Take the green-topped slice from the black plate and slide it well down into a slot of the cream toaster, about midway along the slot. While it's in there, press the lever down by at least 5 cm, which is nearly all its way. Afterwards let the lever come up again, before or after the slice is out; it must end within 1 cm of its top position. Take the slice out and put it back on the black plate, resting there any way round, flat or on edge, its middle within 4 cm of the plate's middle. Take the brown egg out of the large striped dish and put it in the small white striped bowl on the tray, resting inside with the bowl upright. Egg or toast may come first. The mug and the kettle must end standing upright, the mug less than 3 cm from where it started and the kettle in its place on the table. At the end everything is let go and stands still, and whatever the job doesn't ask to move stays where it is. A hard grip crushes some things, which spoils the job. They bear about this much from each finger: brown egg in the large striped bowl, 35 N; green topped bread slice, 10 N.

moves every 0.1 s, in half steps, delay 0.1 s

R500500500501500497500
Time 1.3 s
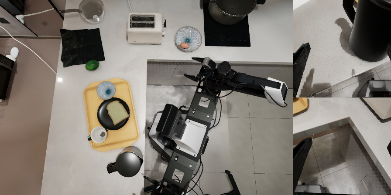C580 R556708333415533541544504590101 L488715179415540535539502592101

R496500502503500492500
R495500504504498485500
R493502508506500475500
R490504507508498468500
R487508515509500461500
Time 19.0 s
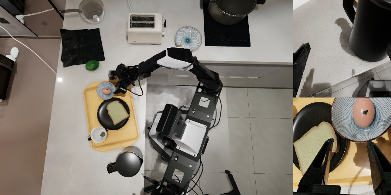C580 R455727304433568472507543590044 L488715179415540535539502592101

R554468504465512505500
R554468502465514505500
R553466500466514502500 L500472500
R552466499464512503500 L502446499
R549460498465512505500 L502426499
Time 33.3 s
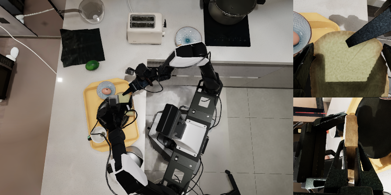C580 R468714294420537452523592532008 L467714294510554584598479502095

hold
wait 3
L493476484
L488450468
L484442465
R511490526504500500500 L483452457502490505500
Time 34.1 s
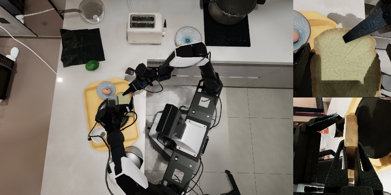C580 R468714294420537452523592532008 L467710291511554583598478501101

R523480551510500502500 L487472447501486506500
R527470571513500505500 L492482438498486505500
R518474551508502503500 L493488459499490503500
R517472552512502503500 L494488457500488504500
R520470559520498504500 L493490444499484507500
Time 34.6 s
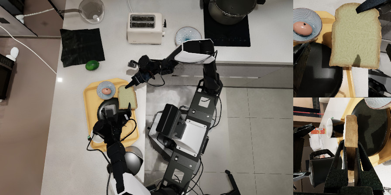C580 R472711303420539454522589539008 L464702281501553585598483509101

R521464572522498505500 L494492433496482506500
R517456573526500508500 L490482430500480509500
R516456574528500509500 L491484425500480509500
R514462561525500506500 L495488434499484507500
R513462562525500506500 L492486433499482507500
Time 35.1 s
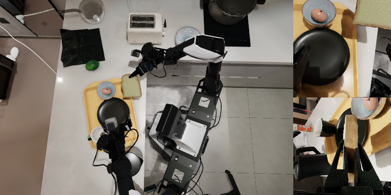C580 R477705318420546461517580557008 L463699265486554583597489524101

R516460565527498507500 L492486429499480507500
R513464562525500506500 L493488435501482506500
R513464562525500506500 L492486433501482506500
R516464565527498507500 L492486427499480507500
R514466561525498506500 L493488435499482507500
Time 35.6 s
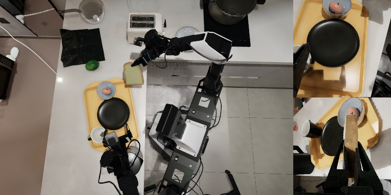C580 R480698332419550469512566574008 L461696250471553580593494537101

R514464561524500505500 L492484433500482509500
R514464566527500506500 L492486427500480509500
R514468560525500506500 L493488435499482507500
R514468561527498506500 L494492463500490504500
R517466567528498505500 L498500486
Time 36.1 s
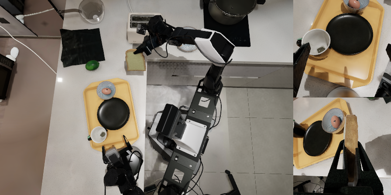C580 R484691346417552478508549587008 L459692236457550575587500550101

R514468561524500505500 L500506496
R514472561524500505500 L499504498
R517472567526498504500
R515474563524500505500
R513478569523502503500
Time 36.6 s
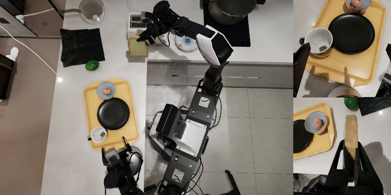C580 R488683360415552488503528596008 L459692235456550575586500551101

R514482570523500503500
R514482579523500503500
R514490581519500503500
R512496585514500502500
R512500580512500501500
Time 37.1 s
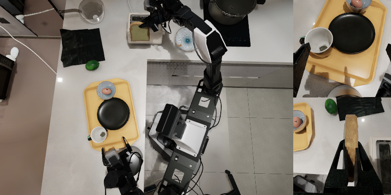C580 R490678376414550496501509600008 L459692234456550574586500551101

R509504559508502499500
R507506550504502500500
R504506542504500500500
R505506541
R504504533
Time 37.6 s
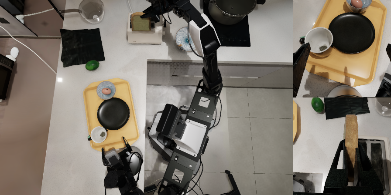C580 R492679389413550499500503600008 L459692234456550574586500551101

R504506529502500499500
R502504523
R503502521
R502502519503500501500
R504502518
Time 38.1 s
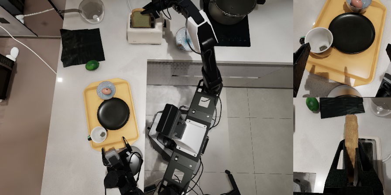C580 R492679394413550500500502600008 L459692234456550574586500551101

R504504518
R502500514
R501500508
hold
hold
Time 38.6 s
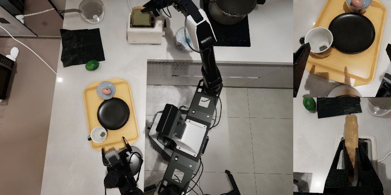C580 R492679397413550500501501600008 L459692234456550574586500551101

hold
R503504503
R505510506
R505514506
R505516506500502500500
R503516503
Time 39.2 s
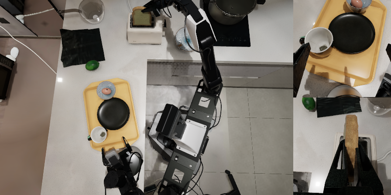C580 R493681398413550500500501600008 L459692234456550574586500551101

R503518501
R500516500
R499516498
R499516498
R499516498
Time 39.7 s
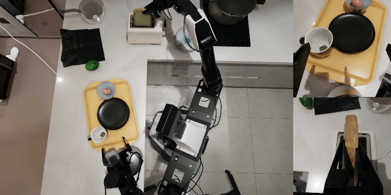C580 R494685399413550501502501600008 L459692234456550574586500551101

R499514498
R498514496
R498514496
R498516496
R498516496
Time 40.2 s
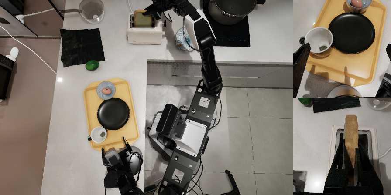C580 R494688399413550501502500600008 L459692234456550574586500551101

R498516496
R497516497
R497516497
R498516496
R498518496
